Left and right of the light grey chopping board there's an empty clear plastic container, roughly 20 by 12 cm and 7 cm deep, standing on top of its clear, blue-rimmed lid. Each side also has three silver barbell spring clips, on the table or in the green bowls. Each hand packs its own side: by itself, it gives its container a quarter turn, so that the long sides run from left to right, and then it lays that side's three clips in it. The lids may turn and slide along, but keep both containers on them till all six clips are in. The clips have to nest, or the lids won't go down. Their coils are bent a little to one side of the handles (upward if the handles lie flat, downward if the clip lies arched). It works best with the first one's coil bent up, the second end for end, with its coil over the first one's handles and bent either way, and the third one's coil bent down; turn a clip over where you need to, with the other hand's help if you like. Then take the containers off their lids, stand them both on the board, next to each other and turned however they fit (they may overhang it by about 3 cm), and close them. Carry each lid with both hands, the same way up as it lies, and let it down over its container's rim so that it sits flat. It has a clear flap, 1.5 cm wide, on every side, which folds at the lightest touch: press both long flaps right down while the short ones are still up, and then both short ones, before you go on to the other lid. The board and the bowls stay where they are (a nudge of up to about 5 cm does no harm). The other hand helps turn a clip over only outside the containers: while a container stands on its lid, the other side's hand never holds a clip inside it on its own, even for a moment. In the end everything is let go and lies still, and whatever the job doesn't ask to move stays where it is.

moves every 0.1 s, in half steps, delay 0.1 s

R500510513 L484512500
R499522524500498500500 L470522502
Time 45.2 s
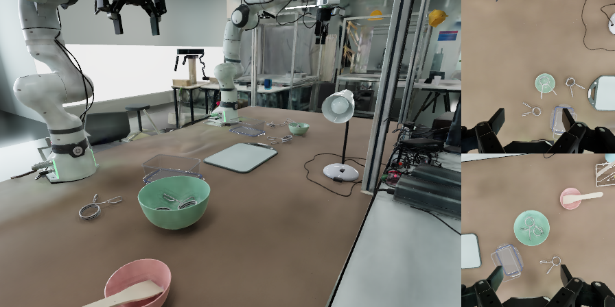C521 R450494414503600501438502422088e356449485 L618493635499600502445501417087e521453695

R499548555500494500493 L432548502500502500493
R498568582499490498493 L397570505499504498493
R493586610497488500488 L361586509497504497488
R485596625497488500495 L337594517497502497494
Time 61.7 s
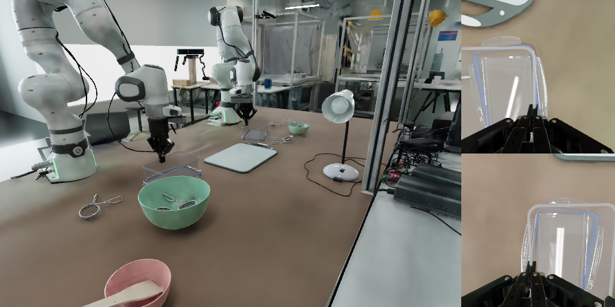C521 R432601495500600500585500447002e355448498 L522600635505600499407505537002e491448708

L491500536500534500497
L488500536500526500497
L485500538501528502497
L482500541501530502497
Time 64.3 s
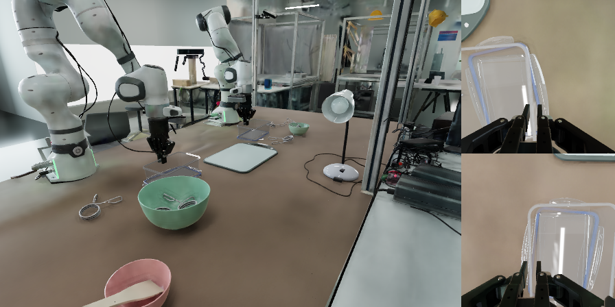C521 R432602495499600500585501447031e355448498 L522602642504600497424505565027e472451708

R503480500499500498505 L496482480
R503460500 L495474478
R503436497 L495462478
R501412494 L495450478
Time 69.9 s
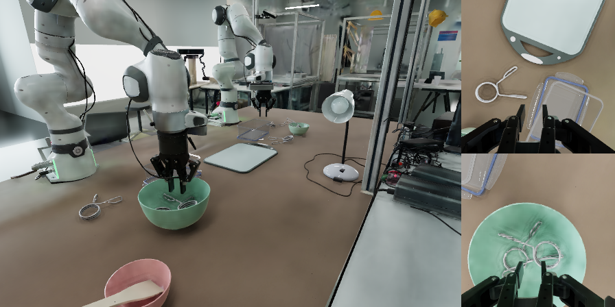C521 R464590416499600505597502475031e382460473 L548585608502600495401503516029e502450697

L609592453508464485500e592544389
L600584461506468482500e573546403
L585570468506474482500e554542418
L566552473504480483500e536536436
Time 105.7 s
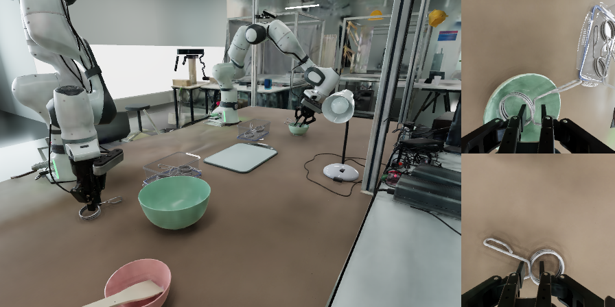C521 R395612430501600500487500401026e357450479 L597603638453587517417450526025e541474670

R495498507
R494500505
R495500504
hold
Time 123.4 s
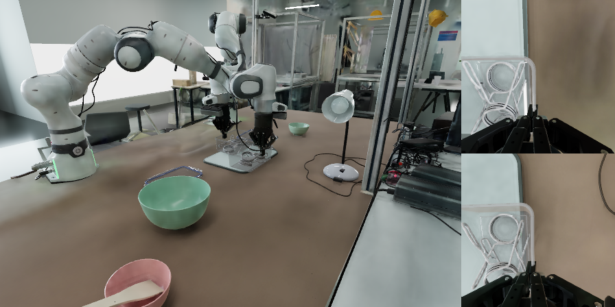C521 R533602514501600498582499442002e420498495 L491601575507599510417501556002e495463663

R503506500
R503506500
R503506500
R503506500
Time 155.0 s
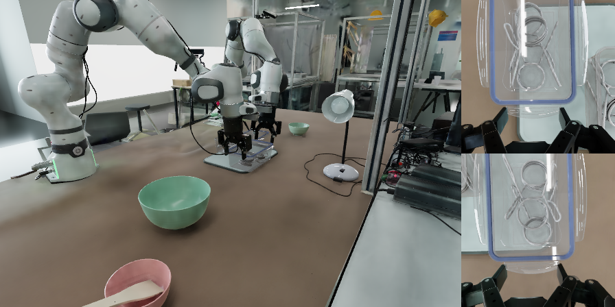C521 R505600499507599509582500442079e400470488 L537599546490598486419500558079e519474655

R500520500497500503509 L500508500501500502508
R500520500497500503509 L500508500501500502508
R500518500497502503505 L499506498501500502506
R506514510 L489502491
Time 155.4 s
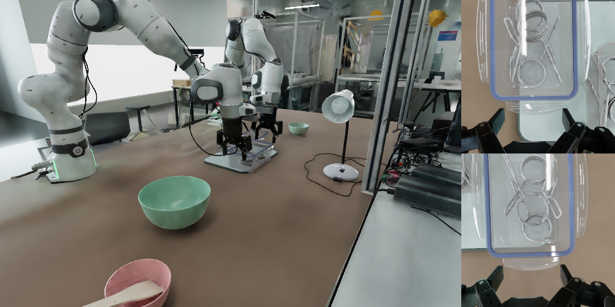C521 R503601497506599508582500443088e400470488 L540600548490599487418500558087e520474655

R510510518 L482496484
R510508518 L480496483
R513504513 L484496484
R514502504 L494498487
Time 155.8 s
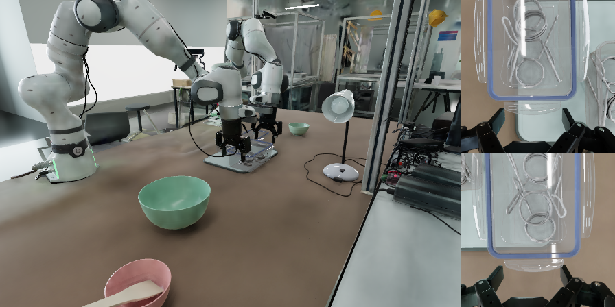C521 R503602499505600508582500443088e401471488 L537600547489599487419499559087e520474655

R513500500 L501498489
R509500498 L504500492
R502492493 L507494499
R497482490 L509488508
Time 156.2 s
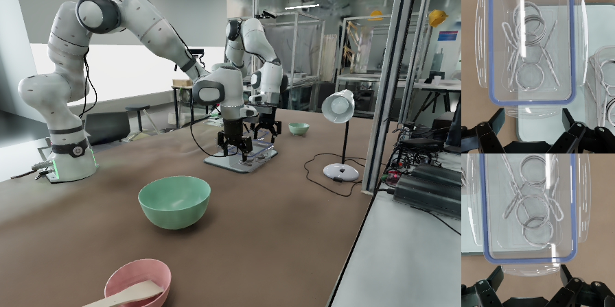C521 R505602500506600508581500442088e401471488 L537600546489598486419499559087e520474655

R491470486 L512466514
R486458483 L513446518
R486434483501498502500 L495428525501498494484
R486414486504498502500 L476416533501498492484
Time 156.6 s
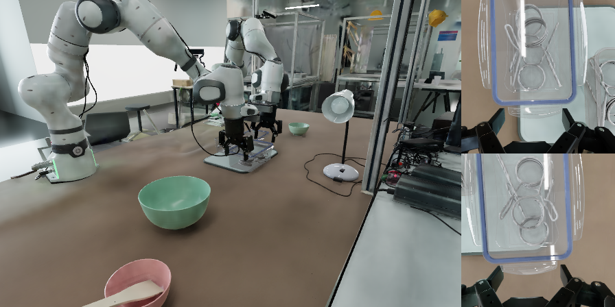C521 R506600498507599507581498441088e401470488 L538596545489598486419499559087e519473656

R516412482511498504467 L436422545501496486460
R546418480521498503467 L404436557503496479466
R577438486529500504460 L381456548502494475460
R600458492537498503460 L375468531503494472464
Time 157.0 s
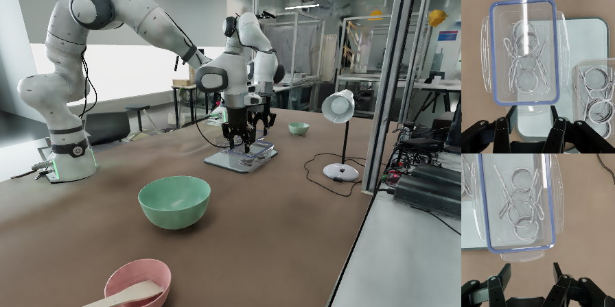C521 R510589494507599509580500440061e399470487 L530588546495599487419504558046e514469659

R612482521541496505461 L392478499498496473475
R618498547544496502469 L410486471498496476484
R612508578544494502486 L428494448499496477495
R604510596543492501500 L441498429500496479500
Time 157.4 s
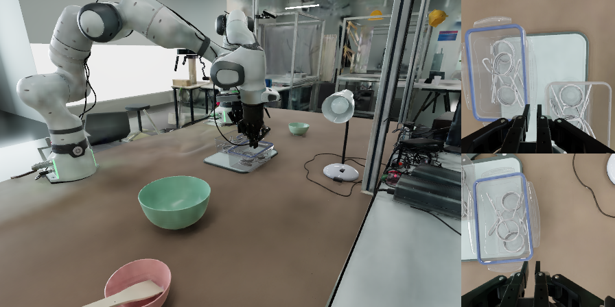C521 R526585495506597525578511438014e408481482 L508585544509599488419514558013e503467658

R581516591536492499500 L458516428500496482500
R563522578528492500500 L470534433500496487500
R540524558522492498500 L487544453499496493500
R524520545517492499500 L501544470
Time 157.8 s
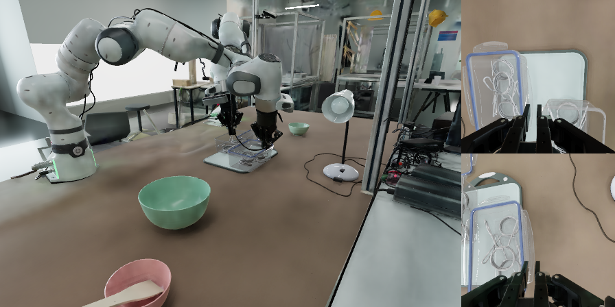C521 R535590503505594534578518440014e416493481 L501586536515598488420519557013e499471653

R513506534514492498500 L510528484
R506492526512492498500 L512510490
R502484524512492498500 L509498492
R501480523512492498500 L509494495
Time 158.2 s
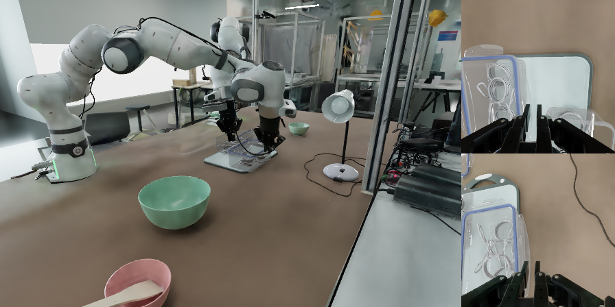C521 R538594505505593536578519440014e419498482 L501592533516598489420519557013e499476649

R499482524512492498500 L507494496
R498484525512492498500 L507496499
R498488520509494498500 L504498499
R499492514506496498500
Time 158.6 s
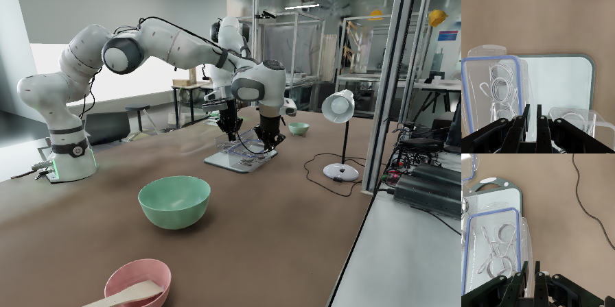C521 R538592507504592539579521443014e419498482 L502591533517598489420520556013e498476649

R498496507
R497498503
hold
hold
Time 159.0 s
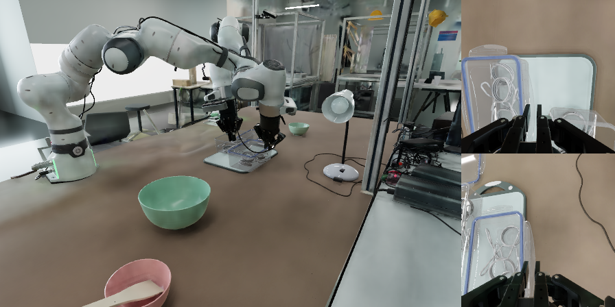C521 R538592508505591541580521444014e419498482 L502591533517598488420521556013e498476649

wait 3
L501500504
L501500504
L501500504
L501500504
L501500504
L501500504
R500496497 L501500504
R500498497 L500500503
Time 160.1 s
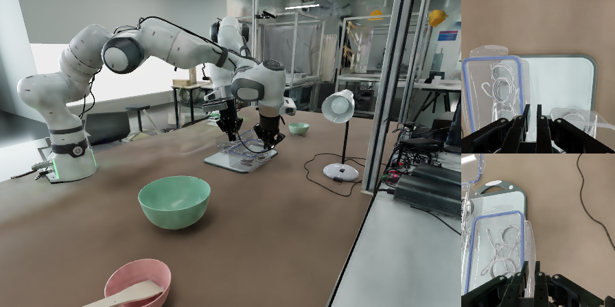C521 R537592508504591541580521444014e419498482 L502591533517598488420521556013e498476649

L500498503
hold
L500496503
L500496503
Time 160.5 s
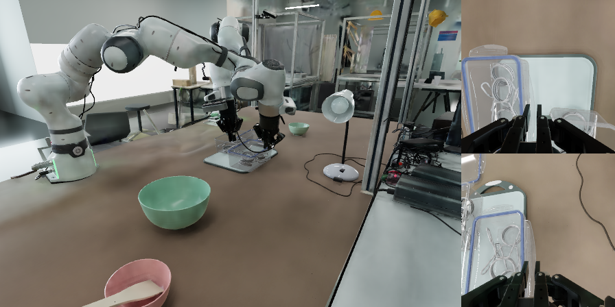C521 R537591508505591541580521444014e418497482 L502591533517598488420521556013e498476649

L500496503
hold
hold
hold
hold
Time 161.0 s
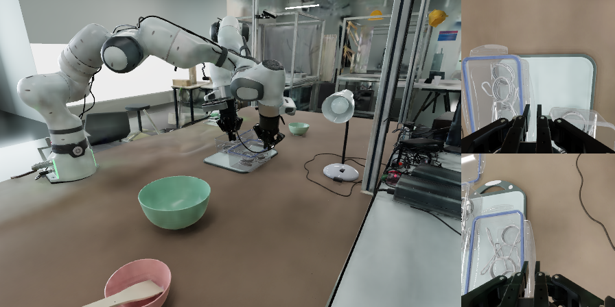C521 R537592508505591541580521444014e418497482 L502591533517598488420521556013e498475649

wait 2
R504510502502498499500 L500510497
R507520502503498497500 L501520494500498500500
R507520502 L501520494
R508528501506496498500 L501524492
R510530499507496496500 L501528489
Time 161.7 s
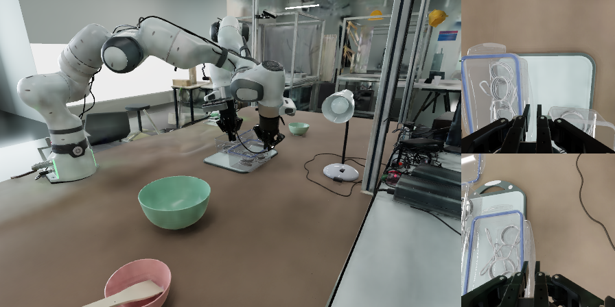C521 R537593508505591541580521444014e419498481 L502592534517598488420521556013e498475650

R511532501507496496500 L501530486500496500500
R513526500506496495500 L503530485
R511524504505498496500 L502532483
R508522506 L502532480
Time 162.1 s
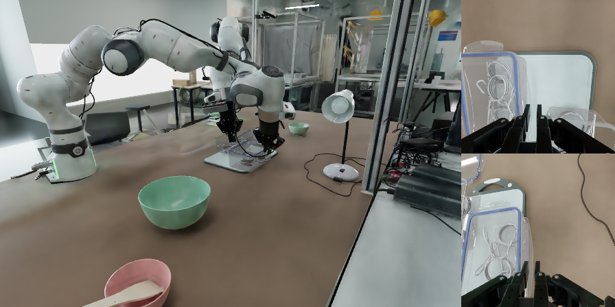C521 R538596508505590543581521445014e419499481 L502593535517598489419520555013e498476649

R505524509 L503534479
R502522509 L503528479
R504518507 L503524479
R502514506 L502518480
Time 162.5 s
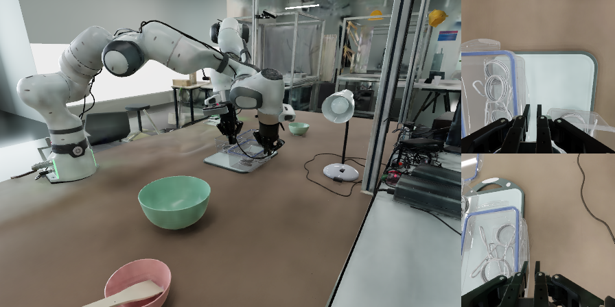C521 R538598508506590543581521445014e419500481 L502595535517598489419520555013e498476648

R504510505 L500516479
R504508505 L500516479
R504508505 L500514479
R505508503 L500512482
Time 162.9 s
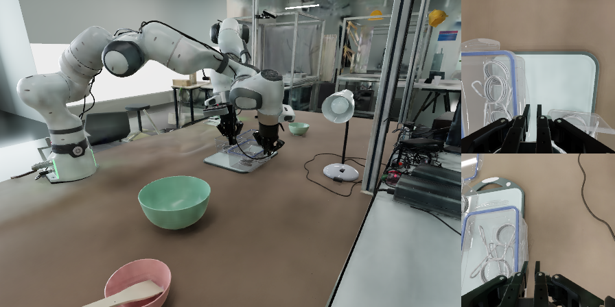C521 R538598508506590543581521445014e419500480 L502597534517598489419520555013e498478648

R504508502 L501506486
R504504502 L501502492
R506500501
R506498501 L498496501
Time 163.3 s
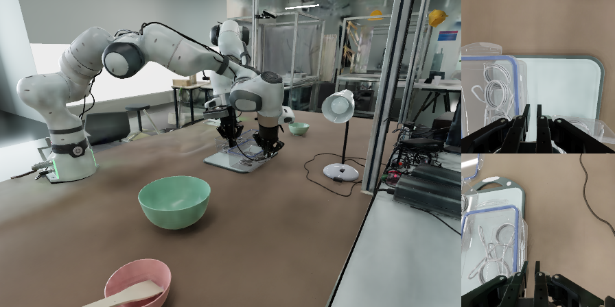C521 R537600509506590544582521446014e419501480 L502598531517598488419521554013e498479646

R504496499 L499496506
R504496499 L499496506
L499496506
L499496506
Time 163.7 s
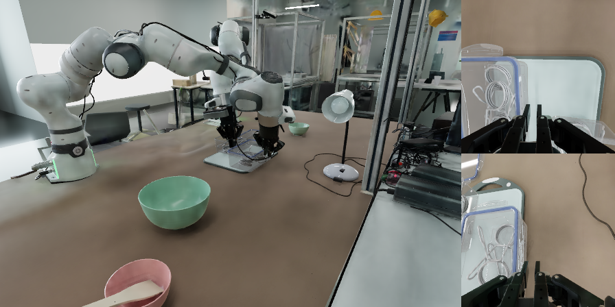C521 R538599509507589544582521446014e420501480 L502598531517598488419521554013e498480646

L499496506
L499496506
L501496507
L501496507
L501496507
L499496506
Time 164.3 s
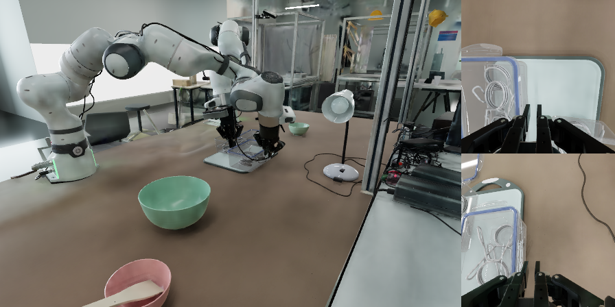C521 R538599509506589544582521446014e420501480 L502598531517598489419521554013e498480646

L499496506
L501496504
L500496503
L500498503
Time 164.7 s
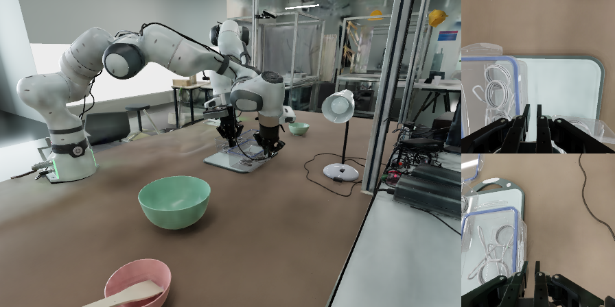C521 R538599509506589544582521446014e420501480 L502598531517598489419521554013e498479646

hold
L498502504
L498502504
L498502504
R497502500 L501504502
R496504501 L503506500
R493506504 L506506498
R491508505 L507508496
R491508505 L506508495
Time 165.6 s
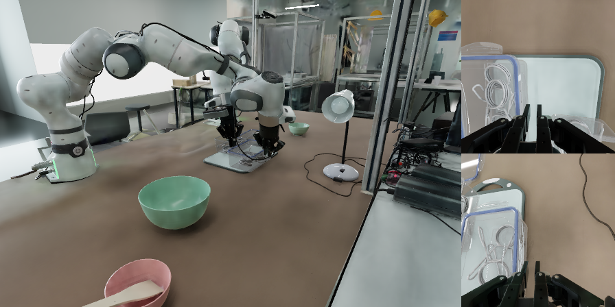C521 R538599509506589544582521446014e420501480 L502598532518598489419521554013e498479646

R491508502 L505508496
R493508501 L502506496
R493506501 L502506496
R494506499 L502506496
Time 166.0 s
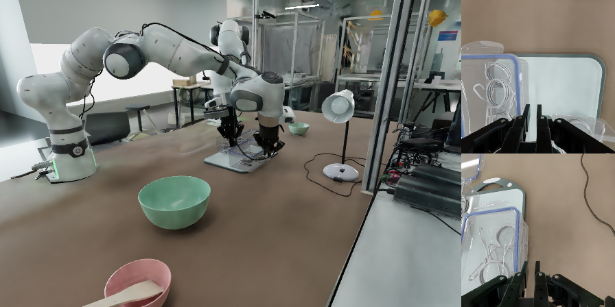C521 R538599510506589544582521446014e420501480 L503598532518598489419521554013e498479646

R494506499 L502506496
R494502499 L502506496
R494498499 L502506496
R494496499 L502506493
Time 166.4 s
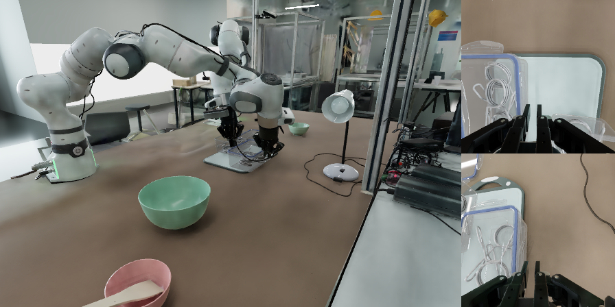C521 R538601510506590544582521446014e420501480 L503598532518598489419521554013e498479646

R494494499 L502506493
R494494499 L502506493
R496494501 L502506493
R496494501 L502504493
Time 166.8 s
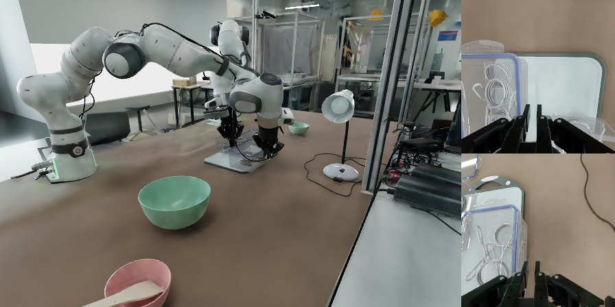C521 R537601509506590544581521446014e420501480 L503598532518598489419521554013e498479646

R496496501 L502504493
L502504493
L502502493
R497502503 L502502493
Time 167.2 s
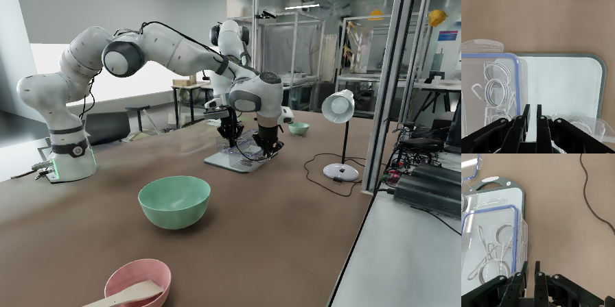C521 R537600509507590544581521446014e419500480 L503598532518598489419521554013e498480646

R498502504 L502500493
R498502504 L503500495
R498502504 L503500495
R498502504 L503500495
R498502504 L503500495
R498502504 L503500495
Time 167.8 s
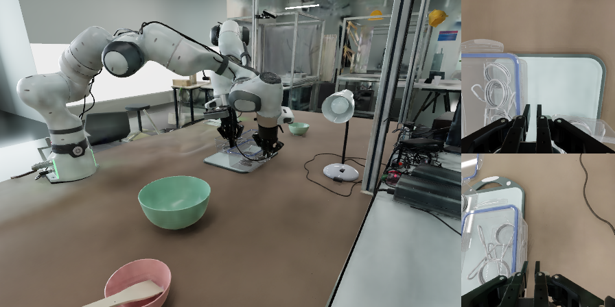C521 R537600509506590544582521446014e419500480 L503599532517598489419520554013e499480646

R498502504 L503500495
R498502504 L503500495
R500504503 L503500495
R501506502 L505500493
R501506502 L505500493
R503508500 L506500492
R504508502 L506500492
R504508502 L506500492
R504508502 L506500492
R504508502 L506500492
R504508502 L506500492
R504508502 L506500492
R504506502 L506500492
R504506502 L506500492
R504506502 L506500492
R504506502 L506500492
R504506502 L506500492
R504506502 L506500492
R504506502 L506500492
R504506502 L502500496
R503506503 L499500498
R503506503501498502486 L499500498499500498486
R503506503501498502486 L497500500499500498486
R504506502500500500487 L497500500499500498487
R516502492 L495500504
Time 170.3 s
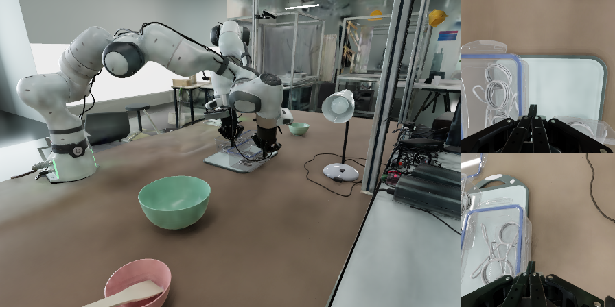C521 R535601510504589545582523447000e419500480 L503599531517598488418521554000e499480646

R518498490 L491496505
R518498490 L491496505
R518498490 L494494505
R515498490 L494494505
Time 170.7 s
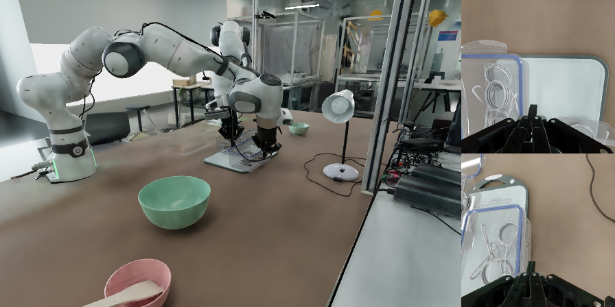C521 R536601510505589545582522447000e419500480 L503599531517598488418521554000e499480646

R512500493 L492494506
R508500494 L494496505
R503502495 L495496507
L499496506
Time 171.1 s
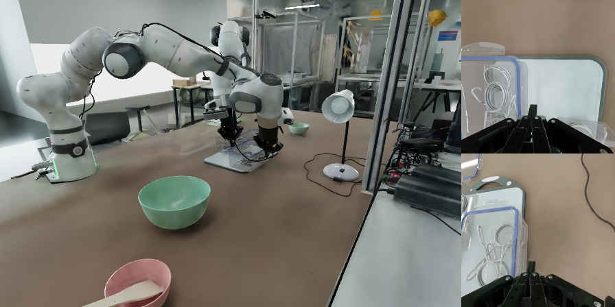C521 R538601509506589544582521446000e420501480 L502599531517598488419521555000e498480646

L502496506
L505496506
L502496506
L502496506
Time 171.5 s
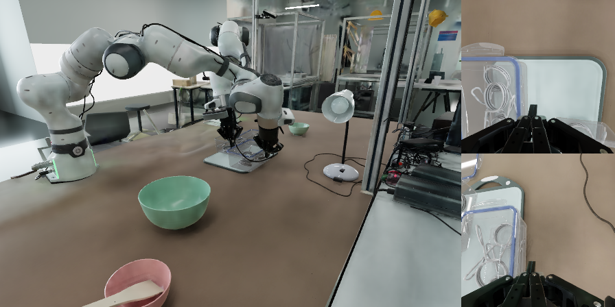C521 R538601509506589544582521446000e420501480 L502599531517598488419521555000e498480646

L499496506
L499496506
L498496504
L498498504
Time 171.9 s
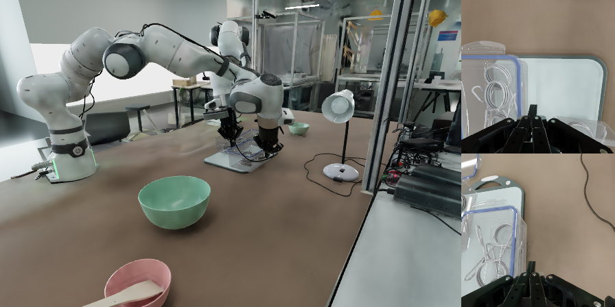C521 R538601509506589544582521446000e420501480 L503599531518598488419521554000e498480646

hold
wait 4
R498496501
R498492501
R498492501
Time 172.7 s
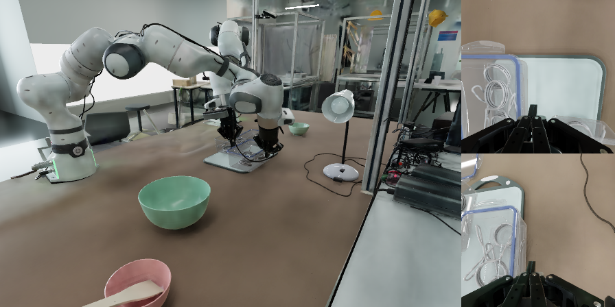C521 R538601509506590544582521446000e420501480 L502599532518598489419521554000e498480646

R497492500
R496494501
R496496501
R496496501501500502517 L500498497500500500517
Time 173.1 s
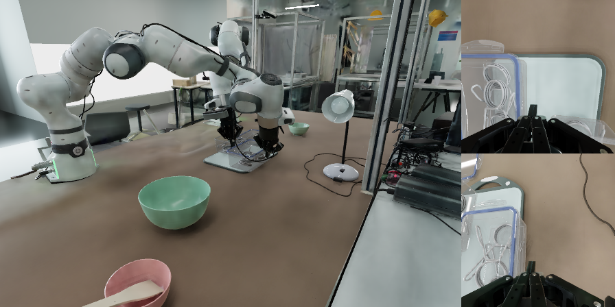C521 R538601509507589544582521446000e420501480 L502599532518598489419521554000e498480646

R496496501501500502517 L500500497500500500517
R496496501501500502516 L500500497500500500516
R496496501
R496496501
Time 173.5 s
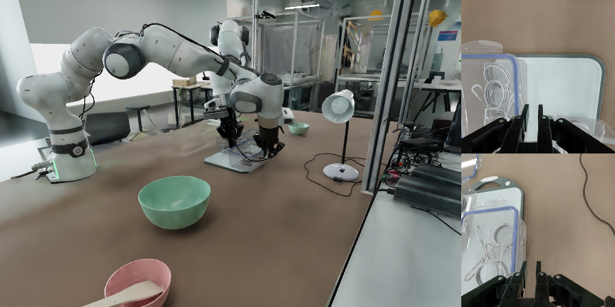C521 R538601509507590544582521446017e420501480 L502599532518598489419521554016e498479646

R496496501
R496496501
R496496501
R496498501
R496498501
R496500501
R496500501
R497500503
R497500503
R498500504
